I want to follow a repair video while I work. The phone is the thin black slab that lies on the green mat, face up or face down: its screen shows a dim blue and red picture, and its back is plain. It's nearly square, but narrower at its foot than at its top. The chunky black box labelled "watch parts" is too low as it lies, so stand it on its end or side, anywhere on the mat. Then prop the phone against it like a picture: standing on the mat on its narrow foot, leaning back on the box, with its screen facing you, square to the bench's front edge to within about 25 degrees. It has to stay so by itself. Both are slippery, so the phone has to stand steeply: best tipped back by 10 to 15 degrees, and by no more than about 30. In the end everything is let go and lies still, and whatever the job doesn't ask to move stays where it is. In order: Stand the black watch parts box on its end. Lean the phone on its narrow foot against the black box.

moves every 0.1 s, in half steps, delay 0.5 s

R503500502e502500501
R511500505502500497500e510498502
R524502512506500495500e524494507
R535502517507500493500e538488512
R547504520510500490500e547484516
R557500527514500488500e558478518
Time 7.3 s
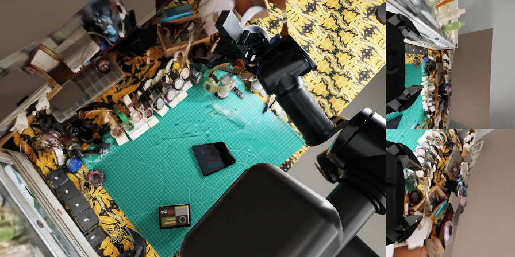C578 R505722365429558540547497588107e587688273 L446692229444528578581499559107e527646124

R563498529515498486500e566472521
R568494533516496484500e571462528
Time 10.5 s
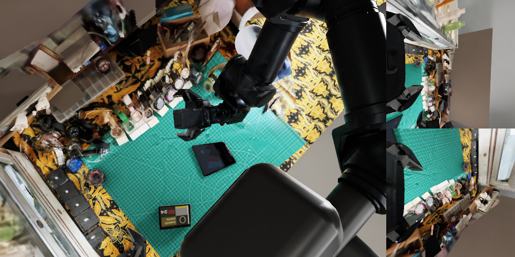C578 R482733306429569513491472596107e552625337 L446692229444528578581499559107e527646124

R526516365485498490500e447548439
R528510376487500491500e456544440
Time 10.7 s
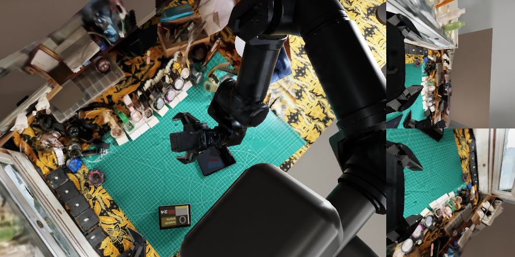C578 R482738290432572509490479597107e542631333 L446692229444528578581499559107e527646124

R528506393489500492500e465538446
R525502408490500493500e473530454
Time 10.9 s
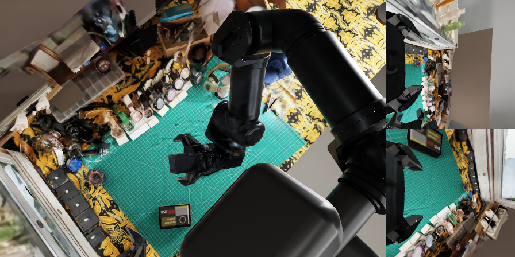C578 R483742274434575505491486599107e534637327 L446692229444528578581499559107e527646124

R520500429492500494500e480522462
R515498447493500495500e485516472
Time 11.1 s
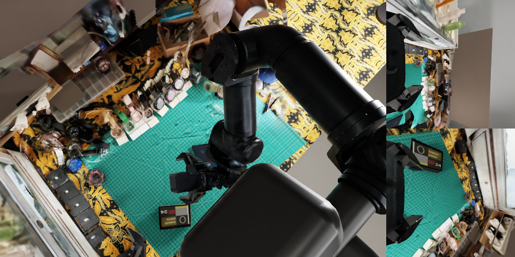C578 R486744261437578501491491599107e528642321 L446692229444528578581499559107e527646124

R509498470e491508484
R504498483e497504493
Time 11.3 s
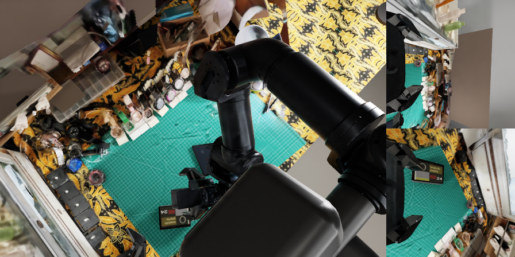C578 R488745250439580499491495599107e524646315 L446692229444528578581499559107e527646124

R502498494
R501498496
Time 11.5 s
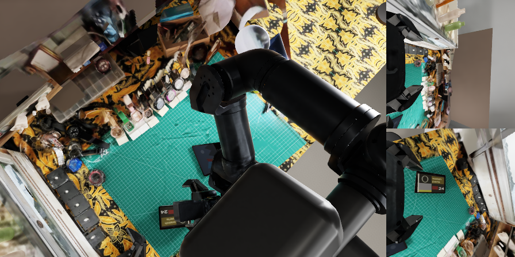C578 R490745242441581497491498600107e522649311 L446692229444528578581499559107e527646124

hold
hold
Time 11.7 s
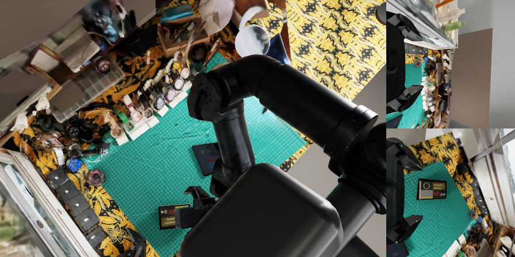C578 R492745238442582496491499600107e520650309 L446692229444528578581499559107e527646124

hold
hold
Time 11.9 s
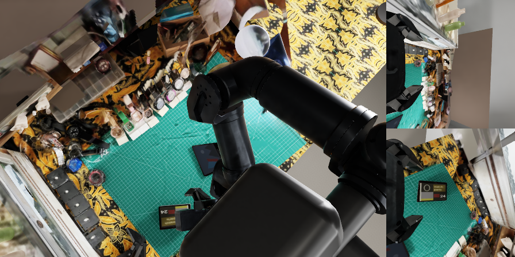C578 R492745237443582496491499600107e520651308 L446692229444528578581499559107e527646124

R490518493
R482534490498502503500
R482536495e534544497
R487530494500502503500e538540502
R493518500
R496516499
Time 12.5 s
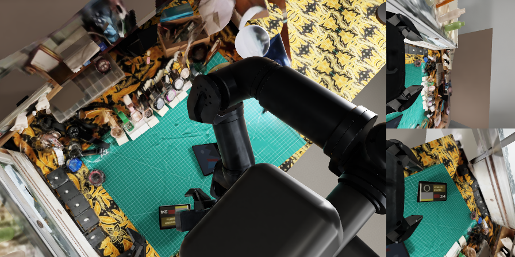C578 R492746237442582495491500600107e521652308 L446692229444528578581499559107e527646124

R493516503e530522506
R491518503e536526508
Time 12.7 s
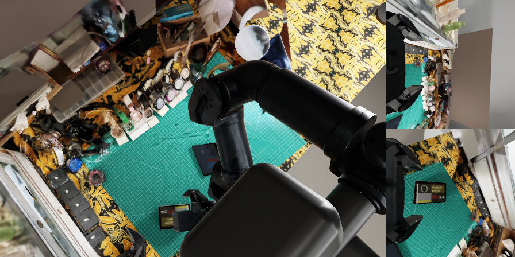C578 R490749236441581495491500600107e522654307 L446692229444528578581499559107e527646124

R495518504
R493516503
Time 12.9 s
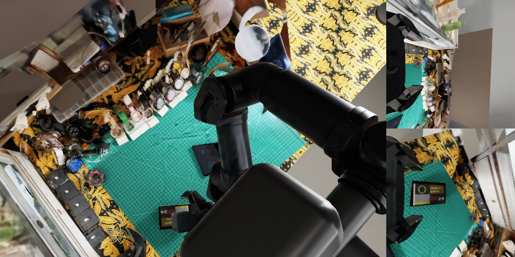C578 R489751235441580495492500600107e525658307 L446692229444528578581499559107e527646124

R493514503e529520503
R492512501e535524505
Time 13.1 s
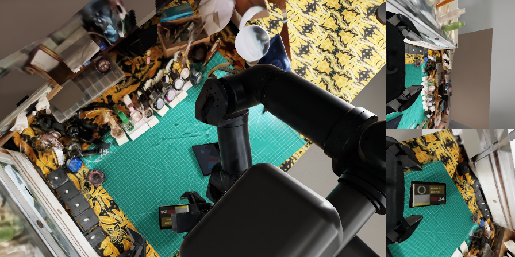C578 R488753235440580495492500600107e527660307 L446692229444528578581499559107e527646124

R499510504498502499460
R500504503498500499460
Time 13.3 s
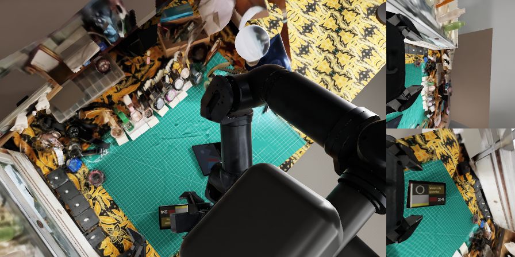C578 R487754235441580495492500600107e530662307 L446692229444528578581499559107e527646124

R499502504500500500460
R499502504502500501460
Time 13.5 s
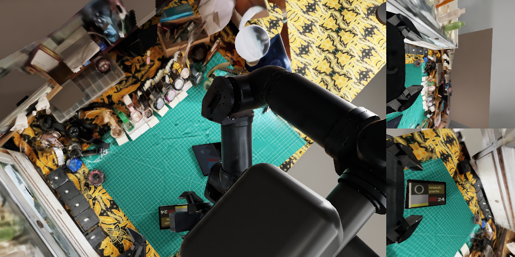C578 R487756235440580495492500600107e531663307 L446692229444528578581499559107e527646124

R499502504502500501460
R500502503500500500460
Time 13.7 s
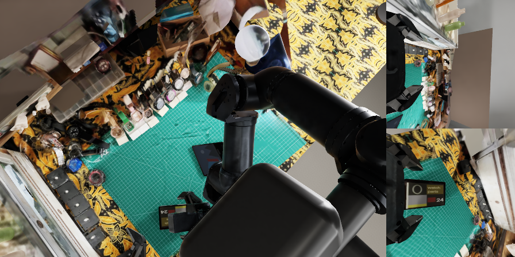C578 R486756235440580495492500600103e534665307 L446692229444528578581499559107e527646124

R500502503500500500460
R500502503
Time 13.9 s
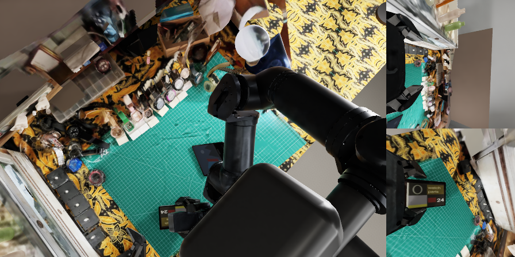C578 R486757234441580495492501600073e535666307 L446692229444528578581499559107e527646124

R502502504
R502502504
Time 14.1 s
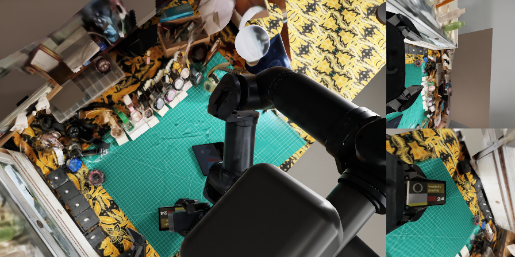C578 R486757235440580495492500600068e535666307 L446692229444528578581499559107e527646124

R500502503
R500502503
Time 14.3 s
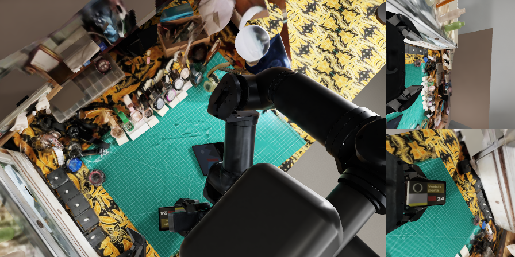C578 R486757234440580495492501600068e535665308 L446692229444528578581499559107e527646124

R500502503
R500502503
R500502503
R500502503
R500502503
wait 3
R499472512503492500490
R495440521506482499490
R487444530508470503490
R480464535509464504490e498446545
R486482541510462502490e504454539
R482482536509464501490
R483484535510462502490
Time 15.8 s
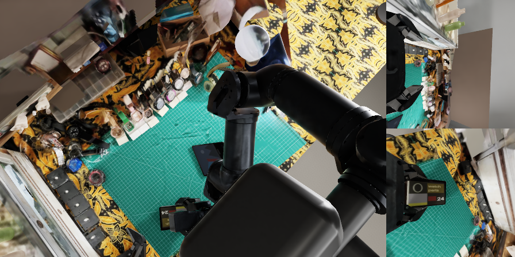C578 R487754236442581493488499599068e534663310 L446692229444528578581499559107e527646124

R484486533511460505490e491452523
R488488531510460502490e496458519
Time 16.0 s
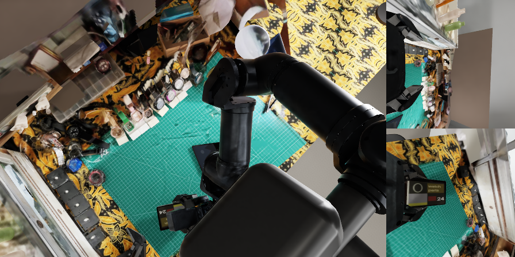C578 R486750238442581488476497597068e532657314 L446692229444528578581499559107e527646124

R488488531509464501490
R485486529509464504490
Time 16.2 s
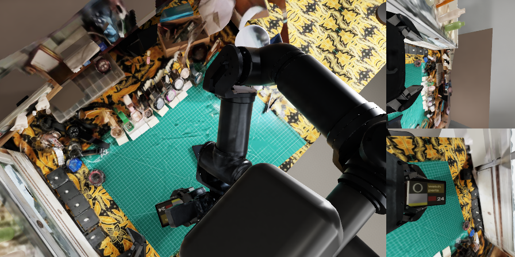C578 R485749242444581483463494593068e532652318 L446692229444528578581499559107e527646124

R488490531510462502490
R487492530510460502490
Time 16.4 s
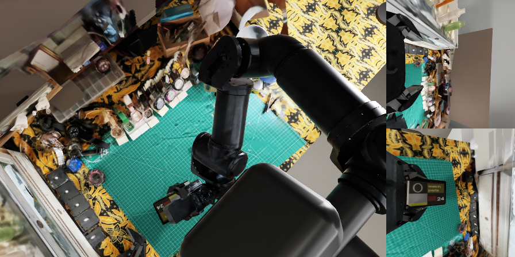C578 R484748245446581478450490586068e531647320 L446692229444528578581499559107e527646124

R487492530512462504490e497470508
R488492528512462504490e503478509
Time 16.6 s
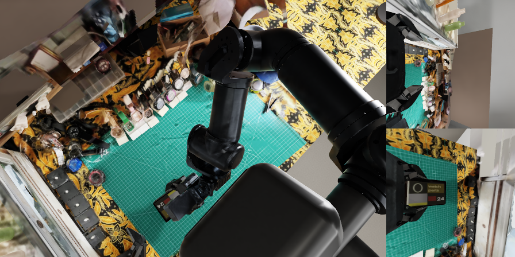C578 R484747248450582473438488578068e530643322 L446692229444528578581499559107e527646124

R489492526510464502490
R486492527510462502490
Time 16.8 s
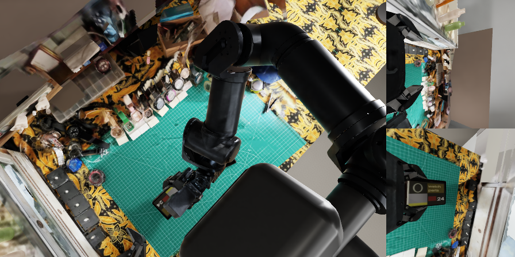C578 R483747251453583469428485568068e529639323 L446692229444528578581499559107e527646124

R489494526510462502490
R488494528510462502490e498482503
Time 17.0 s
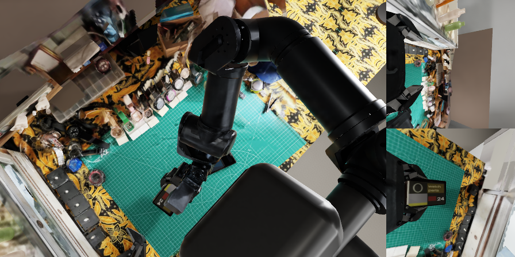C578 R482746254458584465419483556068e527635323 L446692229444528578581499559107e527646124

R489494526510462502490e504488505
R487492525509464501490
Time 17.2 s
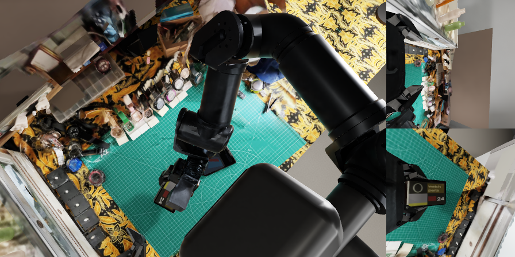C578 R482746256462585463412480544068e527633324 L446692229444528578581499559107e527646124

R488494524509462501490
R488494528512462504490e496490499
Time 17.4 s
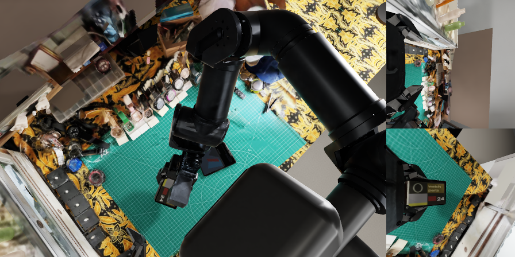C578 R481746259467586461407479530068e526630324 L446692229444528578581499559107e527646124

R491496528512462504490e502496501
R488494524510466502490
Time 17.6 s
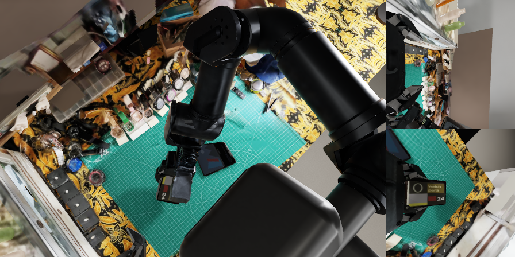C578 R481746262473588460404477515068e525628324 L446692229444528578581499559107e527646124

R490494525512464504490
R489494526514462505490e495496497
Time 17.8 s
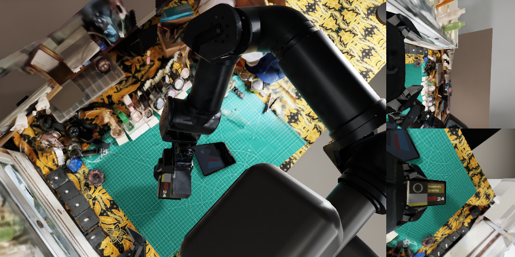C578 R480745264478589459403477502068e525626324 L446692229444528578581499559107e527646124

R489494529515462503490e502502501
R487494525514466505490
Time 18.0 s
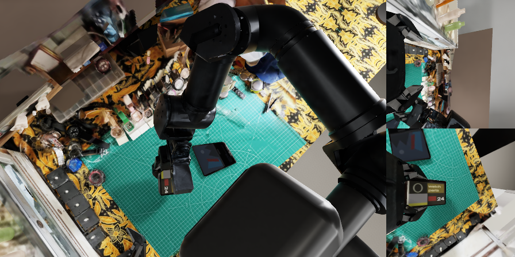C578 R480745268484591461404477486068e524625324 L446692229444528578581499559107e527646124

R490494525514466505490
R492494529518466505490e497494498
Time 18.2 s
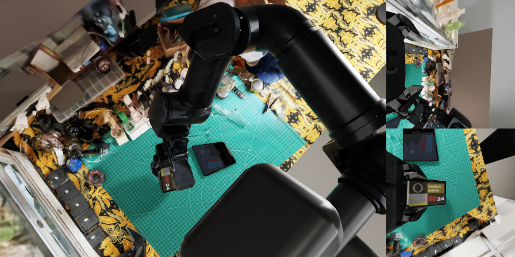C578 R479745270488592463407477473068e524624323 L446692229444528578581499559107e527646124

R490494532521466508490e503498502
R490492525518470510490
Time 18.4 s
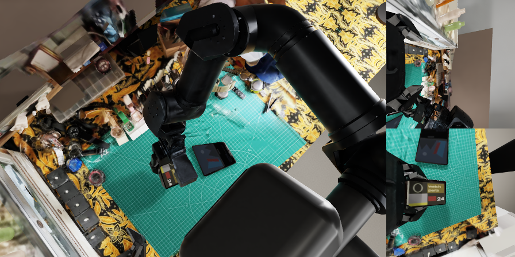C578 R479745274492594467412478458068e523624323 L446692229444528578581499559107e527646124

R494494525519470511490
R495492528524474514490
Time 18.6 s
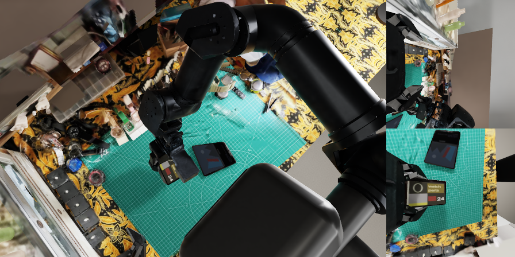C578 R478745277495595470418479447068e522623322 L446692229444528578581499559107e527646124

R498492528527478517490e519500515
R502492521530484521490e530512523
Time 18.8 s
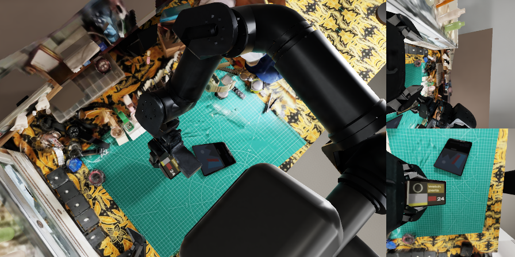C578 R477745281496597478426482435068e522622322 L446692229444528578581499559107e527646124

R504496512524494524490
R512498501523498523490
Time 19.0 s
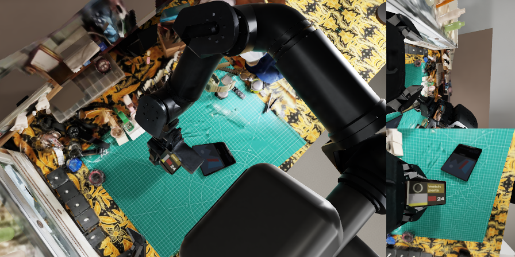C578 R476744284494599484434484426068e522621322 L446692229444528578581499559107e527646124

R514498505523502526490
R516500499522504528490e523550509
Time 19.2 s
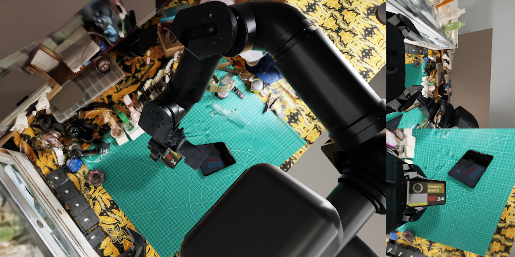C578 R476744288490599494442489419068e522620322 L446692229444528578581499559107e527646124

R519502497521508527490e524562504
R523506494519510525490
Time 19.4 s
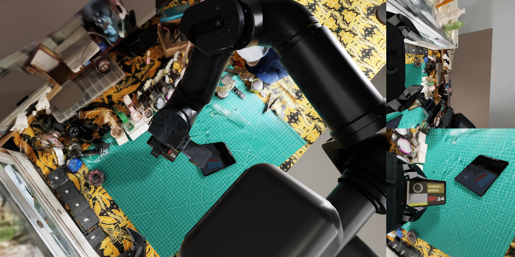C578 R475743292481598505447494416068e524621324 L446692229444528578581499559107e527646124

R522506493519508525490
R519506491521508527490e504572476
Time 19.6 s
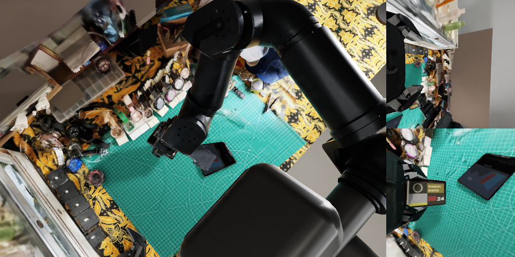C578 R474742294471595515447497415068e525623325 L446692229444528578581499559107e527646124

R516506494521508527490e511578474
R517508497521508527490
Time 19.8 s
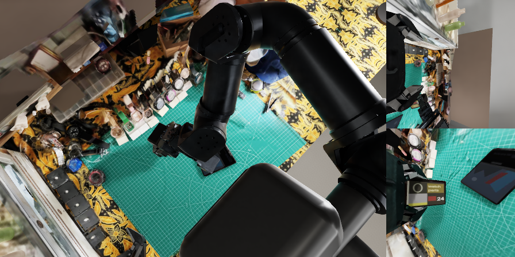C578 R475741295461589524446499416068e527627325 L446692229444528578581499559107e527646124

R514506498522508528490
R509508491511504515490e510548478
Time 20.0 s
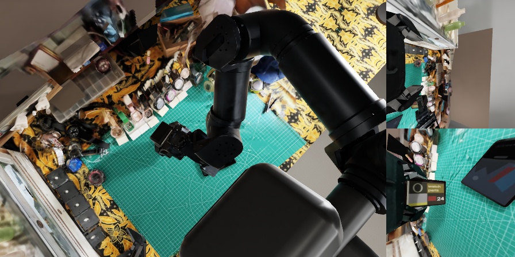C578 R476741296453582533442500418068e528634324 L446692229444528578581499559107e527646124

R506510487e516520499
hold
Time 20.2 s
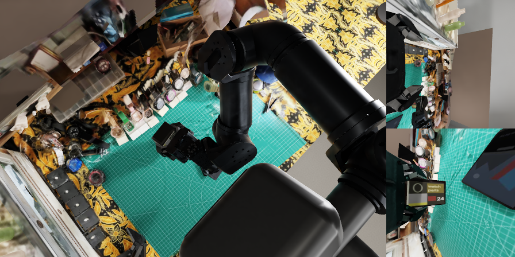C578 R477740297445573541440500420068e528640322 L446692229444528578581499559107e527646124

R497498498
R498498496
